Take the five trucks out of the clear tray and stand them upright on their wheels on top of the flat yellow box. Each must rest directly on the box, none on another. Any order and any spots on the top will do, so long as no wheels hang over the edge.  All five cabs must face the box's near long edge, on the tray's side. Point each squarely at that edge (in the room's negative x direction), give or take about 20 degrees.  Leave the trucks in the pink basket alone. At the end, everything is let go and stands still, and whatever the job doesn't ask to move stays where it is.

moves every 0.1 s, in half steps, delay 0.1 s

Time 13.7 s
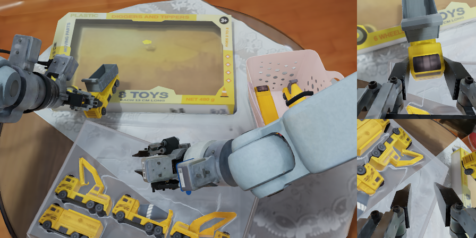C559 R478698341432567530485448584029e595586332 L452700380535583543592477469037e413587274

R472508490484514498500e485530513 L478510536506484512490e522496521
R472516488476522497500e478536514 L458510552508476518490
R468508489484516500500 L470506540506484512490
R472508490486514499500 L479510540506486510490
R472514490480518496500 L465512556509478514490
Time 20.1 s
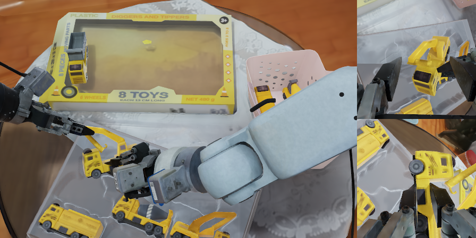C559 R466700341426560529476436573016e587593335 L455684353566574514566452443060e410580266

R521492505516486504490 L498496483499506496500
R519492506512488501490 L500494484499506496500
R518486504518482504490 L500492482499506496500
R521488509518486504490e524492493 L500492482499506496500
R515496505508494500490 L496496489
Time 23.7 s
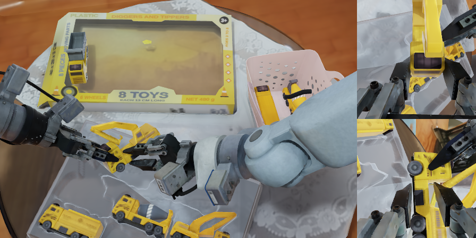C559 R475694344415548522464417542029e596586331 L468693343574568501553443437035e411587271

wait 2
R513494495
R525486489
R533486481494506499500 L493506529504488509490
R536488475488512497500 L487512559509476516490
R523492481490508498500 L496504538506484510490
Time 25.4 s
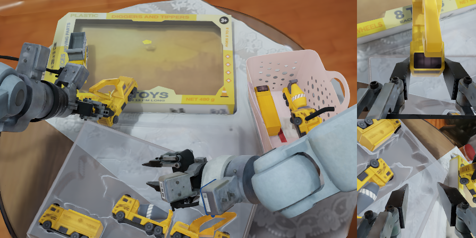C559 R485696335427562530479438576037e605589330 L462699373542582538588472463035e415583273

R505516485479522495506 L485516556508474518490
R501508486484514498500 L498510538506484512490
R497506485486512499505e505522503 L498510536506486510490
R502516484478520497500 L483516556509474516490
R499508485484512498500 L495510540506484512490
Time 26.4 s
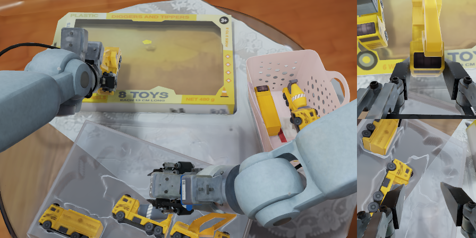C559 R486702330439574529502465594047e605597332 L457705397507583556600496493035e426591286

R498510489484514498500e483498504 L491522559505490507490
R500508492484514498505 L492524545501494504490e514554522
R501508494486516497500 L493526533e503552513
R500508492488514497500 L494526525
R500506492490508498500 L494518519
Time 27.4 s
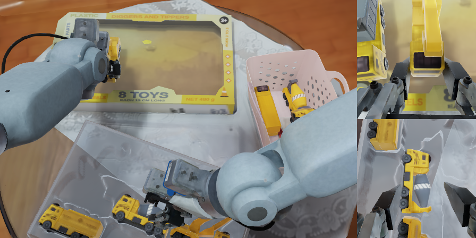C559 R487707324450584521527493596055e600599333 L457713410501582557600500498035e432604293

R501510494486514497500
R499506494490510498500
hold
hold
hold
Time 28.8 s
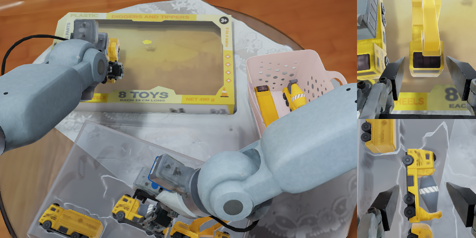C559 R483714324453586518535500594060e593603336 L456713410501582557600500498053e431605293

R464540512
R473542510 L500478484
R488534508e489532504 L500452465e458470470
R497522503e500524500 L504452474e465476474
R498520500 L515458469497508493500
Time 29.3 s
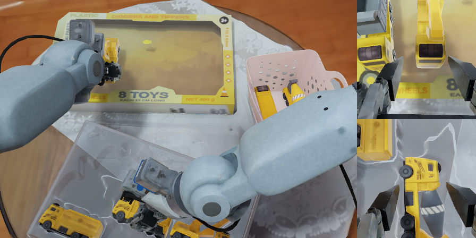C559 R477722326453586518535500594060e586609337 L455708406500582557600501499056e426602289

R497522503 L517458453496514489500
R498520502 L504458464498510491500
R500512498500500500460 L507474469497510493500
R502504498500500500460 L515484469496514491500
R504504499500498500460 L507486469496514491500
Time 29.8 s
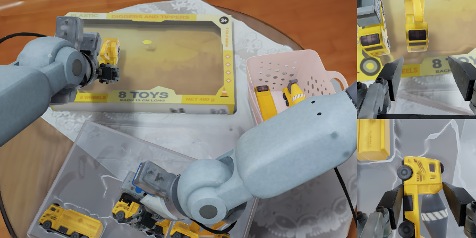C559 R476725327453586518535500594049e585613337 L458700397512583554599493489056e419595282

R504504499500498500460 L505484470498514491500
R505504497498500498460 L507486469496514491500
R505502497498500498460 L505486468496514491500e495472485
R504490499 L504484472496514491500e499468487
R502478498 L500486471495514493500
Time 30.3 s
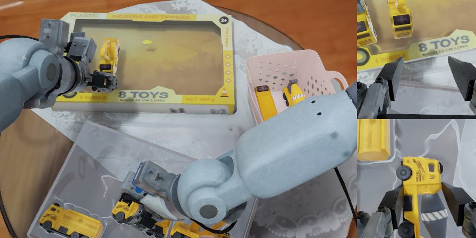C559 R476725326453586518535500594047e586612337 L460697389526584548596483477056e414591277

R498460500 L502486472495512493500
R493446503 L502486472496512491500
R495434511509492504490 L507486471498514491500
R498426518517484506490e530460492 L503486470498514491500e504474493
R501442521523478505490 L505486468496514491500e509468496
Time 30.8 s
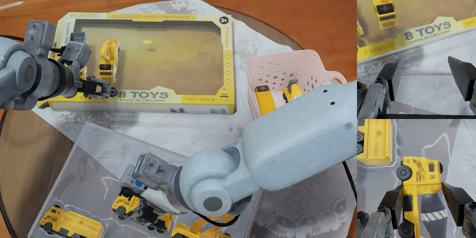C559 R477715327452586519531497595047e589606337 L461693381539582541590475466056e412588273

R501460523527474506490 L500486471495512493500
R509476523528472504490 L502486474495512493505
R511478525528474504490 L502486472495514493505
R508478526528474504490 L502486474498514491500e507482497
R509478525528474504490 L502486474496512491500e510480500
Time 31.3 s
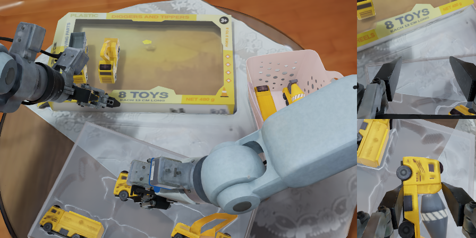C559 R478706334443577527509473596047e595599335 L464690373550580532583466456060e413584272

R508478526527474506490 L498488471495512493500
R509478525525474506490 L502486474497514493500
R510480527526474504490 L502486474498512491500
R508478526528474504490 L502484474496512491500
R510478529528474504490 L502486474496514491500e513486507
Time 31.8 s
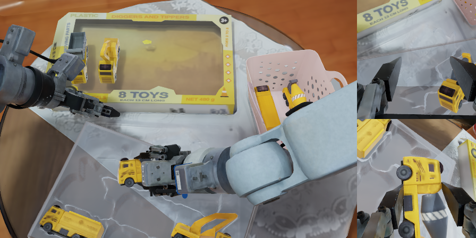C559 R480701340432567529487450585047e600593332 L465686365560577522574457448060e413582271

R511478531528476504490 L502486474498514491500e514486509
R511478533528476504490 L500488471495512493500
R509478531528474504490 L500488471495512493500
R507486524518486502490e518500494 L501492488499508496500
R507488522514490501490e518504494 L501494488499506496500
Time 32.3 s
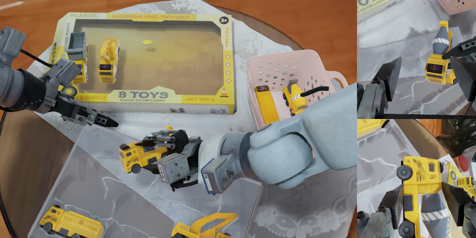C559 R482696346423557527472430566047e604589330 L466683358568572512564450442060e415581272

R502484517518484504490 L502494482497508495500
R503486521518484504490 L502494482497510495500e508496508
R504492517510492502490 L500498492500506498500e510494508
R503490515508494502490 L500498492500504498500
R501486513512490503490 L503494488499504496500
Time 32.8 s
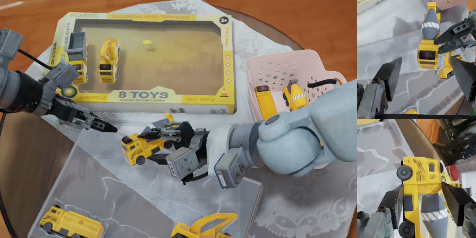C559 R483694349419553525466423554047e607588329 L467682354571570506558446439060e416581273

R502484519514490503490 L503492486497506495500
R504486519514490503490 L501494488498506498500
R503488515512490503490 L498498491498506498500
R502492511506496501490 L501498494
R500494508
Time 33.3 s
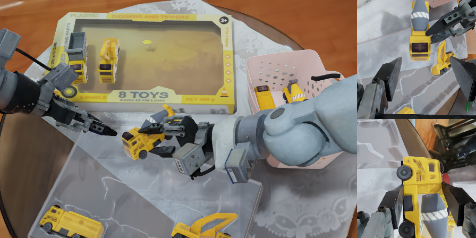C559 R484692352416549522463417543047e607588328 L468680351574568502553443437060e416581273

R499494504
R499494504
R499494504
R497494503
R498496502
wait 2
L518524502
L536546502
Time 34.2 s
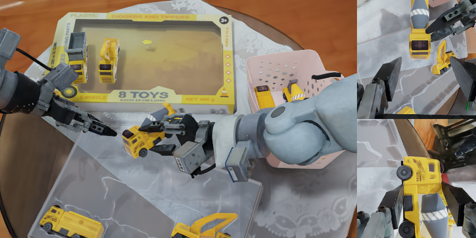C559 R484692353416549522464417543047e607587328 L468681352573568502553444437060e416582274

L549556499500500500496
L551552499
L542536497498500498491
L531524497498500498493
L516512502500500498460
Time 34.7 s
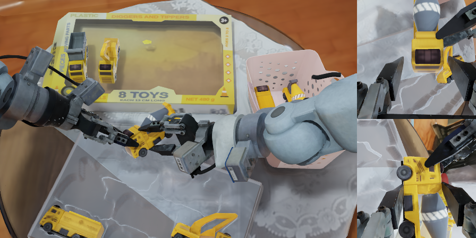C559 R483692353416549523464417542047e607587328 L477692352573568502554444437053e418586278

L510502500500500498460
L504498501500500500461
L502498502500500500466
L502500502500500500466
L502500502500500500466
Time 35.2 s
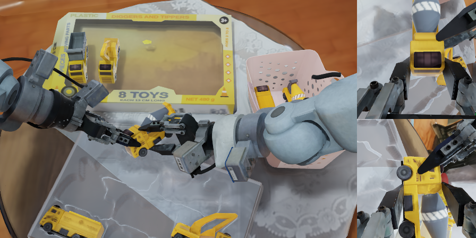C559 R484692353416549523464417542047e607587328 L479693352574568501553443437035e418587279

R500500500500500500515
R500500500500500500515
R500500500500500500513
R500502500500500500505
R502502500
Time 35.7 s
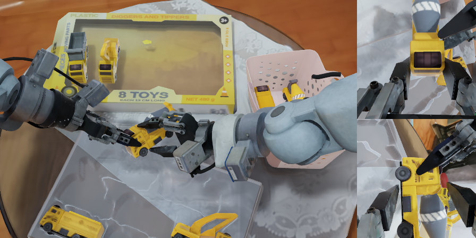C559 R483691353415548523464417542061e608587328 L479693352574568501553443437035e418587279

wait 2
R512494494
R523486489
R524486477492506498500 L499506524504486509490
R518490467484514496500 L495512550509474516490
R493502459479520495500 L500508553511472517490e493486486
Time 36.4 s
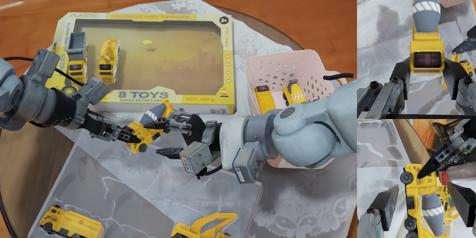C559 R487689350417550524465419547061e611586326 L478695356570571508560448440035e419586279

R470512458474524496500 L498512553508472518490
R459520454472522496500e472532522 L501510551508472518490
R459524456470524495500e470540524 L502510554510472519490
R456522457470524497500 L505512552510474519490
R454520457472524498500 L503514552508474518490
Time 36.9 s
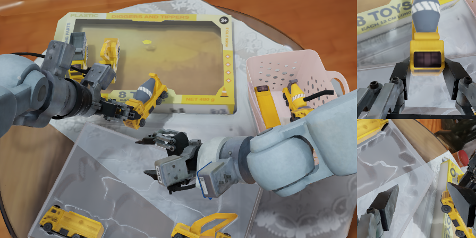C559 R481694342426560530476435572061e606591330 L476699372550581532583466456035e420583278

R456522459472524496500 L500512553508472518490
R454522459472524496500 L500512555510472519490
R455520463474526496500 L503514552510474519490
R456522466474526496500 L503518552508472518490e526526530
R455522465472524498500 L503520558508472518490e527540535
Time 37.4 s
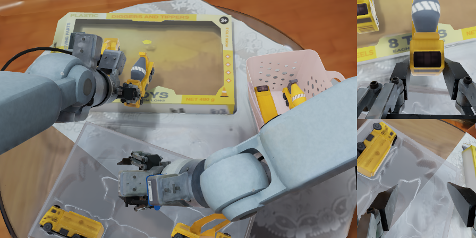C559 R471700332436571530495457590061e593600335 L474702387523584549597485479035e427584285

R456522468472526498500e432516511 L504518566510472519490
R461520473476524497500e431502507 L503520570507480514490
R464514478480520496500 L501524568505486507490e529564535
R471510485484516498500 L490522561505488507490e515568524
R470514479482516498500 L498528547502494502490
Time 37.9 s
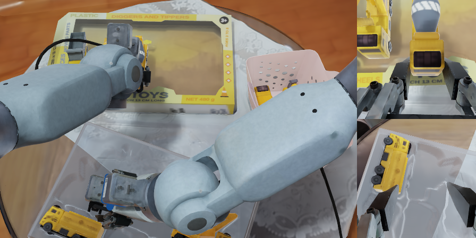C559 R461705324445579526514478597061e578605338 L474708403502582557600499497035e436595294

R472518479480518496500e457514501 L505528534
R471512481484516498500e459508499 L496524528
R483506494492510500500 L494514517e492538500
R487508493492508498500 L494506507e483530494
R486508491490510498500
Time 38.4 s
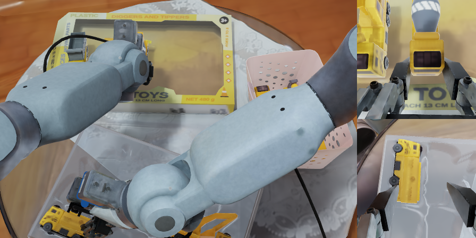C559 R456708320450584521526491596061e570608338 L474713409501582557600500498035e439605297

R484506488492508500500
R487506493494508501500
R490508492492506498500 Le487514495
R488508491492506498500 Le485518495
R488506491492508498500
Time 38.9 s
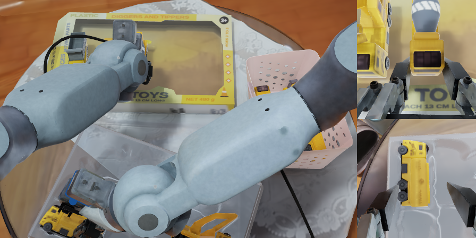C559 R453710318452586519532497595061e566610337 L474713410501582557600500498035e437608296

R493504494496504499500
R496500499
hold
hold
hold
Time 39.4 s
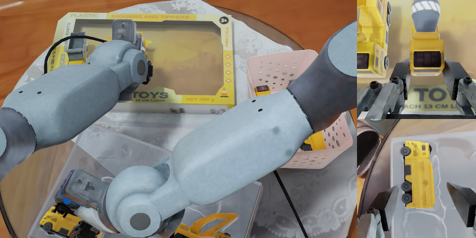C559 R452710317453586518534499594061e565612337 L474713410501582557600500498035e436609296

hold
hold
hold
R480522506 L500502500500500500522
R461544510 L500506500500500500522
R463552510 L500506500500500500519
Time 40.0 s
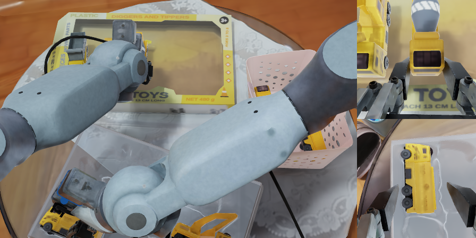C559 R449713317452586518534500594061e563613337 L474713409501582557600500498044e436609296

R471550512e475550492 L500502502502500500505
R482540508e489546493 L499474485e472494486
R491532502 L501450467e455480473
R496516501 L510454474
R498516502 L511456468499508494500
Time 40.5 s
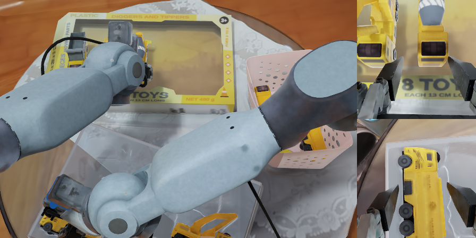C559 R443722319453586518535500594061e557622335 L473709406500582558600501499056e430607293

R498522500 L501458449496512491500
R498520500 L491460457496510491500
R500512500500500500460e504520499 L500472465498512491500
R500504500500500500460e506518499 L500482465496514491500
R502502498498500500460 L492484463496514491500
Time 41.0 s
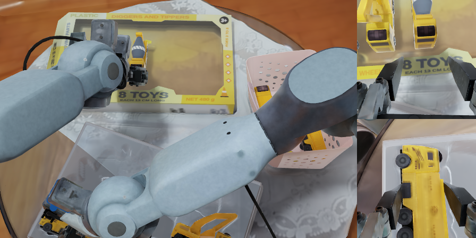C559 R442726319452586518534499594050e557625335 L472701396511583554599493490056e421601285

R502502498500500500460 L489482465496514491500
R502502498500500500460 L492486463496514491500
R502502498500500498460 L491484465496514491500e483468474
R502490500 L492486463496514491500e487464477
R502478500 L488484464495514493500
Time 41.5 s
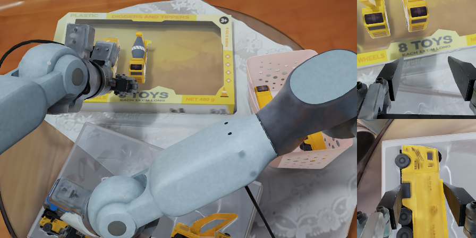C559 R443725319453586518535500594049e557626335 L470697387526583549596484478056e413596277

R498460500 L486486464495514493500
R495446503 L489486465496514491500
R504434511509492504490 L489486465496514491500e492470480
R514428518515484505490 L489486465496514491500e498466483
R510454510510490502490 L488490481497508497500
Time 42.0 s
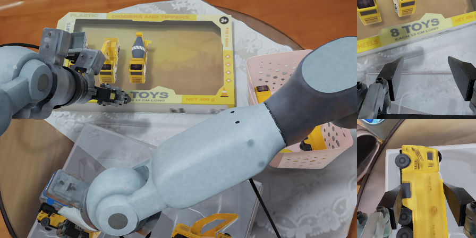C559 R444715320452586519531497595049e560620336 L468693377539583541591475466056e409591271

R515470514516486504490 L488492481497506495505
R524474520526476504490 L490488471498510491505
R537476527528472504490 L485486466496512491500e501470486
R536478522528472504490e536442502 L489486465494514490500e510464494
R539480525528474504490e535440500 L485484468495514493500
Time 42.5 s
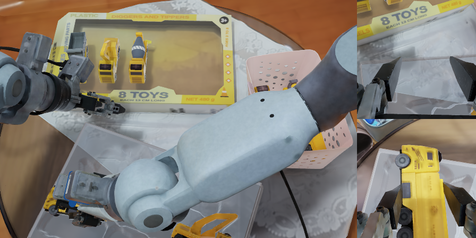C559 R449707326444579525514479597049e569611338 L466691370548581534585467458060e408587267

R537478525528472502490 L482486469497512493500
R539480527528474502490 L485486468496512491500
R535478526528474504490 L487484468496512491500e505480495
R537480525528474504490 L484484470496512491500e509476498
R537480527528474504490 L483484467495514493500
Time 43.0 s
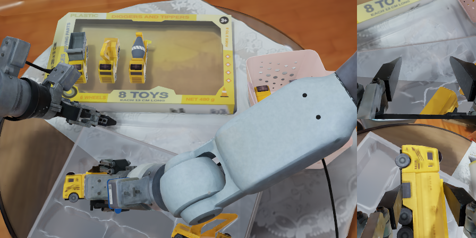C559 R458702333434569530492454588049e579599337 L463687360559577524576458450060e408584265

R539480525528474504490 L482486469497514493500
R539480527528474504490 L486484470498512491500
R539482527528474504490 L485486468496512491500
R537480529528474502490 L485486468496512491500e507490504
R525490518515486499490 L489490485499506496500e511486507
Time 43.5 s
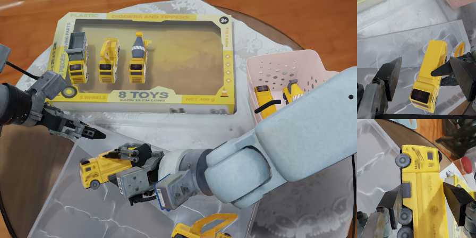C559 R467696340423558528474432569049e589591334 L460684351567573513565450442060e408583264

R521488517514488501490e526490492 L491492486498506498500
R519484517518482504490e530492492 L496488481497510495500
R524488522516486504490 L490492481497508495500
R513492515510494502490 L494496490
R511492513508494502490 L496498491498504498500
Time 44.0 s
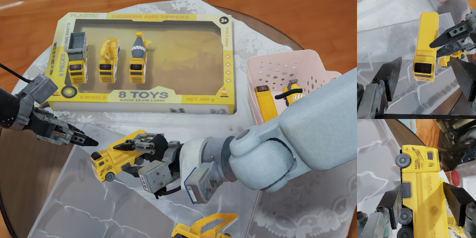C559 R472694343419553525467423555049e595588332 L459681347571570507559447439060e408581264

R510490510510490502490 L496496489498506498500
R513490517510492500490 L494496490498504498500
R511490515510494502490 L496496489499504496500
R510490512510492502490 L496496489
R512492511508492502490 L494496488498504498500e505496505
